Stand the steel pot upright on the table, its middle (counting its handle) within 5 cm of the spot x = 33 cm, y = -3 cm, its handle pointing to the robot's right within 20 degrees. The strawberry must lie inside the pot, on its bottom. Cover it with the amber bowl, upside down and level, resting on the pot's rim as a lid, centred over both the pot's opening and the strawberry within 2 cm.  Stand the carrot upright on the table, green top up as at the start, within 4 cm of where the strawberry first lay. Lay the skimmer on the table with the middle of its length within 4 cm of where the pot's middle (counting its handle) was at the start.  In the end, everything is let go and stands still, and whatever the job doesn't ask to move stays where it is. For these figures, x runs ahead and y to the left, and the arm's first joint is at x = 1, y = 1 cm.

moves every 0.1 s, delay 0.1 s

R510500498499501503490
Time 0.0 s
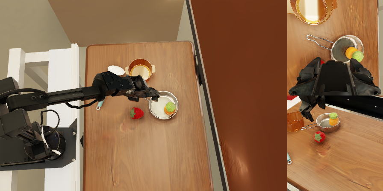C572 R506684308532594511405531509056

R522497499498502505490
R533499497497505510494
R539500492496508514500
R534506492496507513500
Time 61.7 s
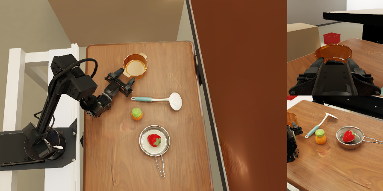C572 R489699330564509576424495565044

hold
hold
hold
R500500501500500500460
R500500501500500500460
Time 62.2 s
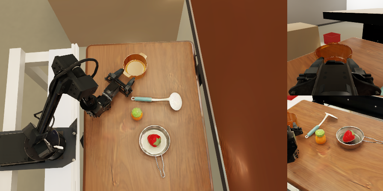C572 R489699330564509576424496564030

R500500500500500500471
R500501500500500500471
R500501500500500500471
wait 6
R500487499
R500473498
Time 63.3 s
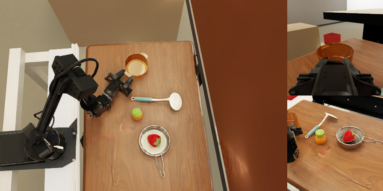C572 R489698331564509577423496564030

R503461491507502508490
R504457482515504516490
R508465472521508522490
R511474466524510527490
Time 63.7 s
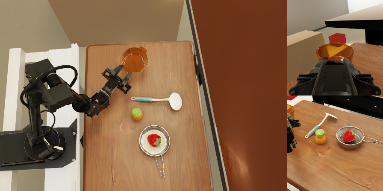C572 R489686329562509578426474562030

R510486463525510529490
R511491462526511529490
R510496463527511530490
R510496465528511529490
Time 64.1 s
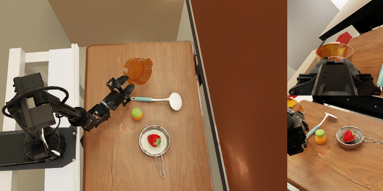C572 R491683316567509574461419545030

R509498466528510528490
R508498466529510528490
R507500466529510528490
R507500467529510527490
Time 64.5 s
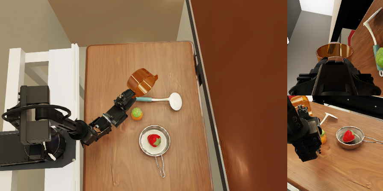C572 R493682307570507571498401512030

R507500467530510527490
R507500468531509527490
R507500467532509527490
R507500466532509525490
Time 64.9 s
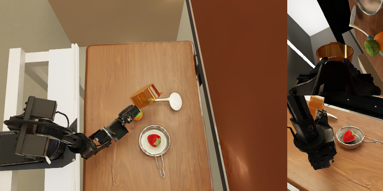C572 R494682296575507566542419460030

R508500464532509524490
R509501462532509524490
R509504460532509523490
R508507458532509523490
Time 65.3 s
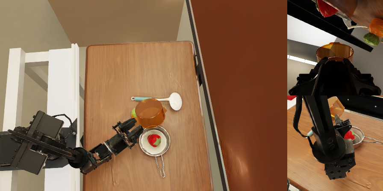C572 R496682284578504562559466427030

R507514463526508518490
R506519469519506512490
R503522481511504507490
R501521490504503502490
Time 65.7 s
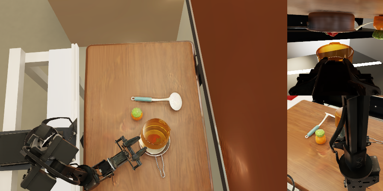C572 R499687275581502558558499419030

R500513495
R500504496
R500499497
R500499497
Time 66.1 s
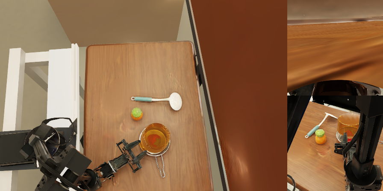C572 R499692274582503557557503418030

R500498497
R500498497
R500499497
hold
hold
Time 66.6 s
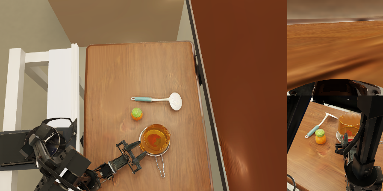C572 R499691273583502556556503417030

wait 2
R500507503500499500490
R500514505
R500515504500499501490
R499512504
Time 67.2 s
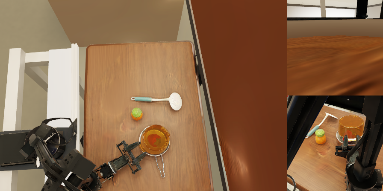C572 R498694273583502556556502417030

R500506502
R500503502
R500501502
R500501502
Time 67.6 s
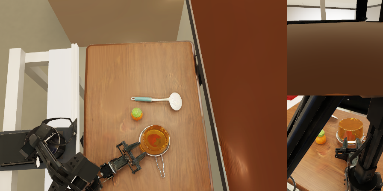C572 R498696273583502556556502417030

R500501502
R500501502
hold
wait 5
R500501500500500500523
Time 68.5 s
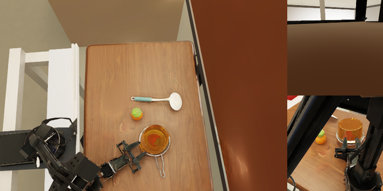C572 R498696273582502557557502418030

R500500500500500500523
R500500500500500500519
hold
hold
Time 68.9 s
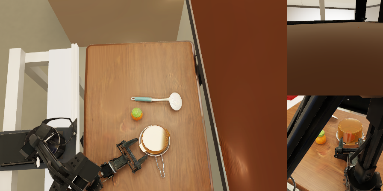C572 R498696274582502557557502418051

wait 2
R498494497
R495488496
R495480495
R496471495500502501500
R494474494498506502500
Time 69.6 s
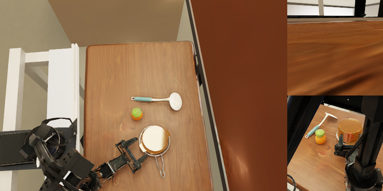C572 R498691273582501558558501418051

R492481494496508503500
R489488494496510505500
R487490494497511505500
R485493494498510504500
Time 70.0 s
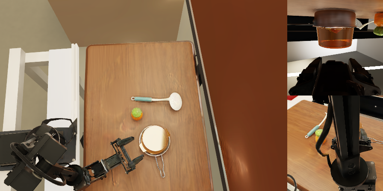C572 R494683272587508549549500413051

R484496495498509503500
R490500495499507503500
R496500497500503502500
R498501498
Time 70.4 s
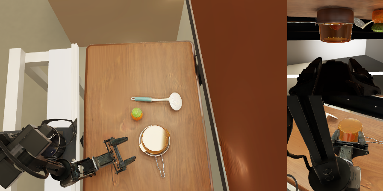C572 R491682272590510542542500409051

R498501498
R498501498
R498501498
R499501499
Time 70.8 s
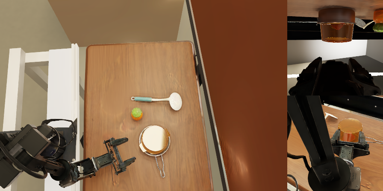C572 R490682271590511541541500409051

hold
hold
hold
hold
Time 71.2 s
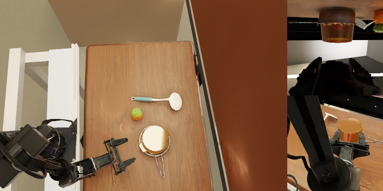C572 R490682271591511541541500409051

hold
hold
hold
hold
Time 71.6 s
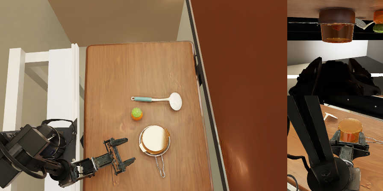C572 R490682271591511541541500409051

hold
hold
hold
hold
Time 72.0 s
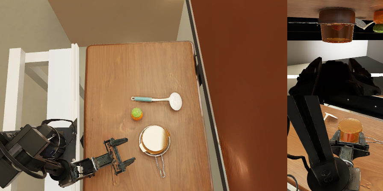C572 R490682271591511541541500409051

hold
hold
hold
hold
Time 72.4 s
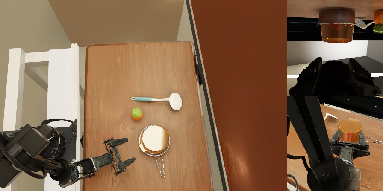C572 R490682271591511541541500409051

done
